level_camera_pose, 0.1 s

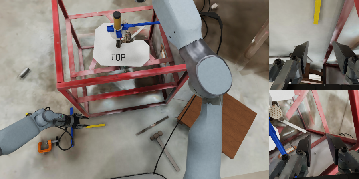R 42 624 646, -9 86 50, 10 -49 87, 28. L -233 1156 186, 60 80 8, -22 6 97, 39. Camera 1297, 4 94 33, 100 -5 0
R510656411491586550510451587028 L442789297560580508478506597039

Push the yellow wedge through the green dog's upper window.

R510656411491586549510451587027 L445799296557582507484503599040
